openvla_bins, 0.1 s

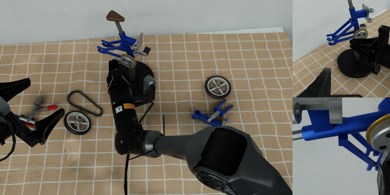R -86 -86 778, -24 -85 47, 0 48 88, 7. L -217 3 597, 61 -51 61, 76 60 -26, 100. Camera 776, 0 -48 -88

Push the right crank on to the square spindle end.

128 129 127 128 128 128 0 128 128 128 128 128 128 255
